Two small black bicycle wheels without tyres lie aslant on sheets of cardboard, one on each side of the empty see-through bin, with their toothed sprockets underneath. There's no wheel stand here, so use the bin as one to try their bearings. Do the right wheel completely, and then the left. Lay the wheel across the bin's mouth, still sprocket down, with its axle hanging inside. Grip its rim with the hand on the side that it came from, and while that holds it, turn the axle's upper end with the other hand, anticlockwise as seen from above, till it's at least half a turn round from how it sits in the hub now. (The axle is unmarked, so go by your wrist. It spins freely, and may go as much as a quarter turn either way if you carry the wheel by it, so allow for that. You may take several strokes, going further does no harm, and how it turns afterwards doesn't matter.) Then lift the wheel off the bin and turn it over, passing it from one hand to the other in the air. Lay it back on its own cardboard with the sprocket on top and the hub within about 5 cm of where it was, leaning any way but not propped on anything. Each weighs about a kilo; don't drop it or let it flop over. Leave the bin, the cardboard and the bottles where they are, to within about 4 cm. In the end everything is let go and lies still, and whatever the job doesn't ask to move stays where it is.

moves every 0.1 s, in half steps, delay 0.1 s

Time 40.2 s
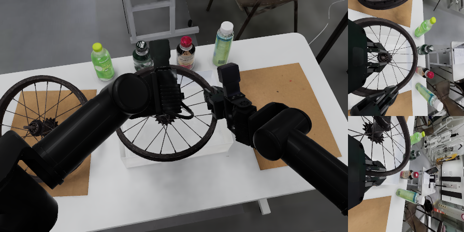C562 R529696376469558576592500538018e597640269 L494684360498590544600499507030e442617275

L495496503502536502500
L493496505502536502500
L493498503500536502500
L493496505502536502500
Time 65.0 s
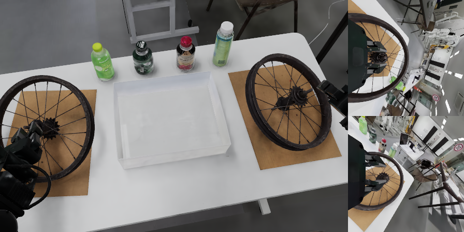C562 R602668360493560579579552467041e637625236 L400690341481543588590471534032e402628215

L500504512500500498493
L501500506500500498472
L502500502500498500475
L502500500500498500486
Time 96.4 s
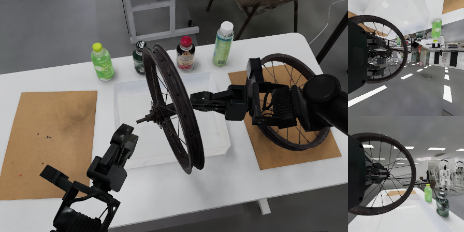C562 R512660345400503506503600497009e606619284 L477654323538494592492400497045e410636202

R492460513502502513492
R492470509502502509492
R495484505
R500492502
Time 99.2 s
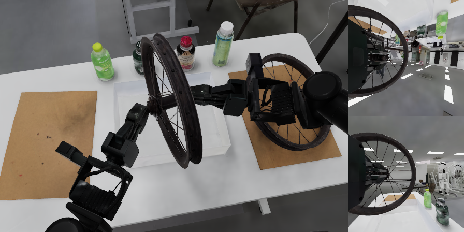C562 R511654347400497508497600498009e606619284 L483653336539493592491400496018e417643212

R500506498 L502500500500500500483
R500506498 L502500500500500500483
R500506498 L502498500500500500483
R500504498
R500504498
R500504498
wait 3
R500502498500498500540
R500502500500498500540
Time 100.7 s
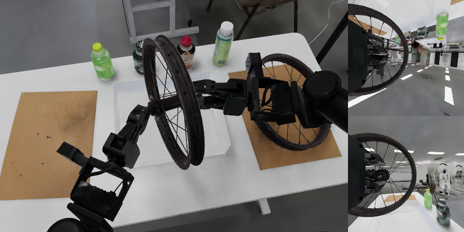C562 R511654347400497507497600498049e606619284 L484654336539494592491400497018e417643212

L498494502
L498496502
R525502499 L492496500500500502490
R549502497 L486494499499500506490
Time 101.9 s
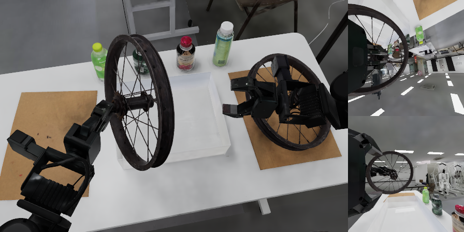C562 R529655345400497507497600499106e614616281 L460649335531521593520403515018e401626210

R526500501 L430492505490494522490e473456493
R527500499 L426498504488494522490e475456493
R529502499 L424500506490494522490
R526502501 L419502509490492522490
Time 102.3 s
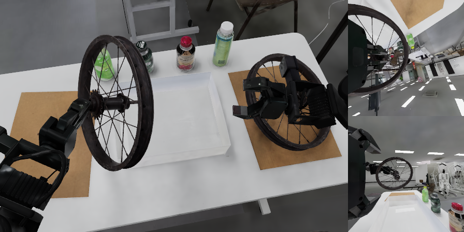C562 R535655345400497506497600499107e615615281 L447647336525531592534409522018e395617209

R524500500 L415508510487492524490
R522500500 L417502511488492522490
R522500500 L416508513490492522490
R520500500 L417516517490492522490
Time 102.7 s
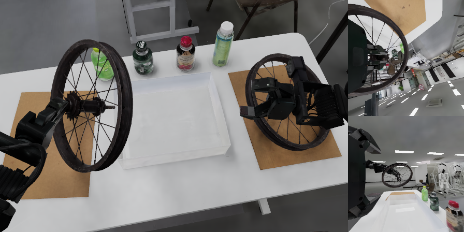C562 R539655344400497506497600499107e617614280 L434650337517543589546417531018e392609210

R520500500 L418522515490492521490
R518502499 L422528516490492521490
R516502501 L422534516490492521490
R514500501 L422536516490492519490
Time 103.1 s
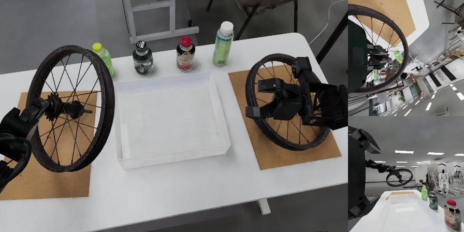C562 R542655344400497506497600499107e618613280 L420656340507551586556427539018e392608212

R514500501e503506493 L424536516490492519490
R514500501e503506493 L424538516490490519490
R512498502 L426536515492490519490
R508500500 L437544513493492517490
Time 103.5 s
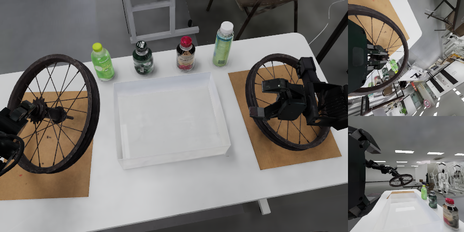C562 R544655344400497506497600499107e618614279 L407666342497557582564439546018e393612215

R510500500 L443554512491492515490
R510500502 L451556511492492513490
R508500501 L460558509494494511490e519538516
R504500501 L466562508496494509490
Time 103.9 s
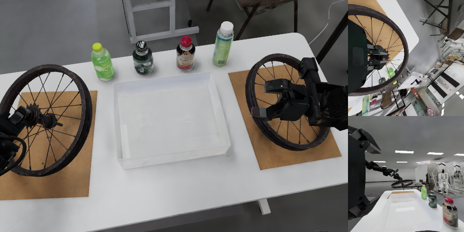C562 R545655344400497507497600499107e618614279 L401676344491561579569446549018e396617218

L473552503497492506490
L480542498497494504490
L484534501
L482528501
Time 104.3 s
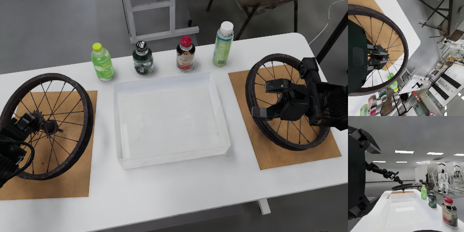C562 R546655344400497507497600499107e618614279 L400686345489561578569448550018e399622220

L482524499
L482514501
L482510501
L482508499
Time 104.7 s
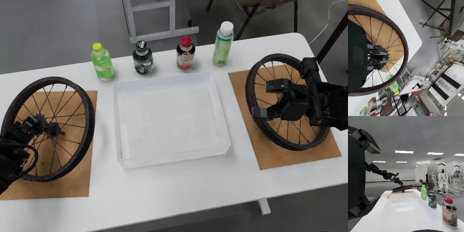C562 R546655344400497507497600499107e618614279 L400689345489561578569448550018e400624221

L482510497
L485510495498496502533
L487508493498496502533
L487512492498496502527
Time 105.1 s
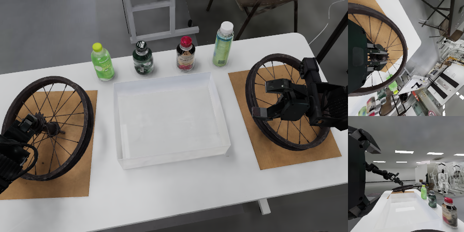C562 R546655344400497507497600499107e618614279 L399688346489560579569447550041e401624221

L488516488496496501509
L488518486494496501500
L492516488
L493512493
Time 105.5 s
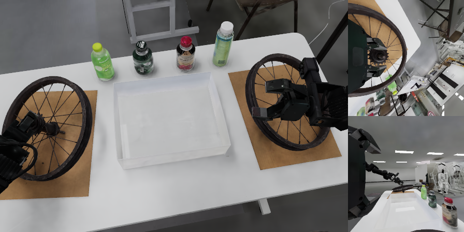C562 R546655344400497507497600499107e618614279 L398689346487560579568448551050e400624221

L495508495
L500482478
L506456458
L507454465
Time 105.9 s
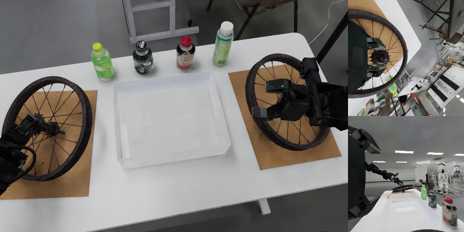C562 R546655344400497507497600499107e618614279 L398686341487561578567448552050e398621218

L506454467500502502540
L509446463500502500540
L507440465502502500540
L504466476500502502527
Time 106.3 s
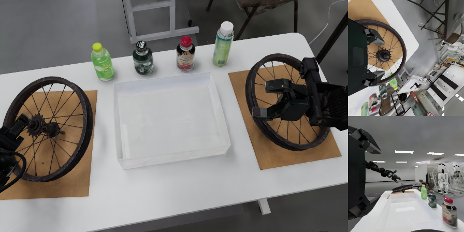C562 R546655344400497507497600499107e618614279 L399675334487561578568448552092e393612212

L506472481500502502515
L508468481500500500506
L505466483
L505474487
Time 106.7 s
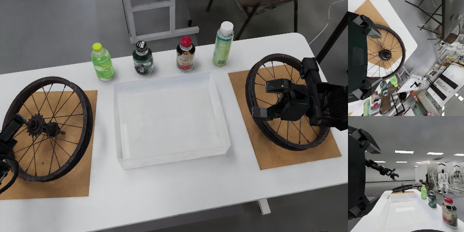C562 R546655344400497507497600499107e618614279 L400670330487561578568448552107e390604209

L504478491
L505482493
L505484493
L505484493
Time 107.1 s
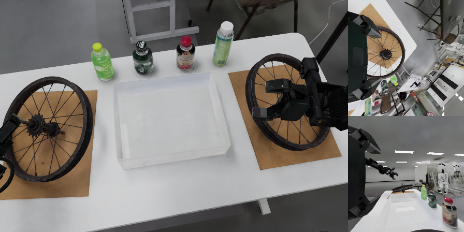C562 R546655344400497507497600499107e618614279 L400667328487561578568449552107e389598208

L505484493
L505484495
L505488497
L504492501
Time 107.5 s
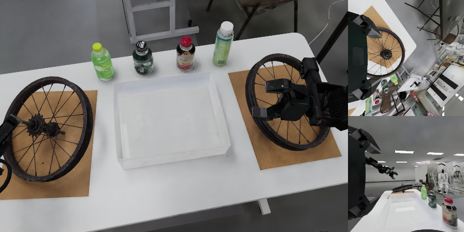C562 R546655344400497507497600499107e618614279 L400664327487561578568449552107e388595208

L506496501
L506496501
L504496503
L504496503
hold
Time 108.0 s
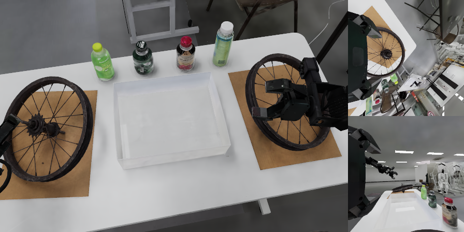C562 R546655344400497507497600499107e618614279 L400664327487561578568449552107e388594208

hold
hold
hold
hold
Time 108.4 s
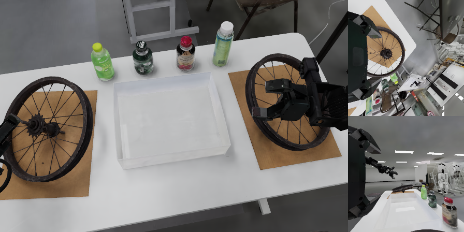C562 R546655344400497507497600499107e618614279 L400664327487561578568449552107e388594208

hold
hold
hold
hold
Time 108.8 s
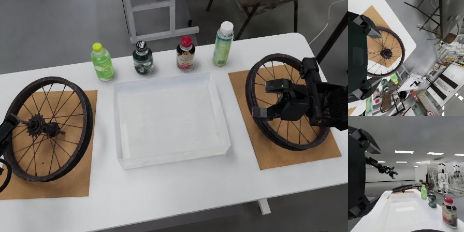C562 R546655344400497507497600499107e618614279 L401664327487561578568448552107e388594208

hold
hold
hold
hold
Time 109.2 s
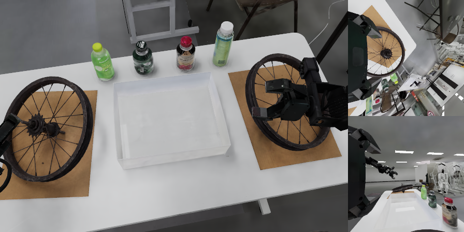C562 R546655344400497507497600499107e618614279 L401664327487561578568448552107e388594208

done
